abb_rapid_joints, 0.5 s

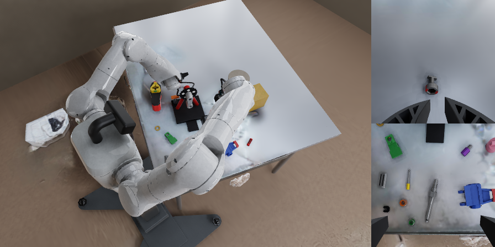R joints 64 -70 -65 -93 90 38 65, 391 -122 334, -5 21 -98, 94 -32 -12, 89. L joints -26 -73 82 -90 134 -35 9, 543 371 65, 50 46 -73, 86 -38 35, 24. Camera -6 -449 1199, 30 41 -86, 81 -59 0
T_ROB_R: MoveAbsJ [64.4,-70.1,-65.5,-93.4,89.9,37.8,64.7], vmax, fine, tool0;
T_ROB_R: g_MoveTo 89.0;
T_ROB_L: MoveAbsJ [-25.7,-72.6,82.0,-90.4,134.0,-34.7,8.7], vmax, fine, tool0;
T_ROB_L: g_MoveTo 23.6;

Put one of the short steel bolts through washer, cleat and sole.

T_ROB_L: MoveAbsJ [-24.0,-72.5,81.6,-89.5,133.6,-35.3,7.8], vmax, fine, tool0;
T_ROB_L: g_MoveTo 24.8;
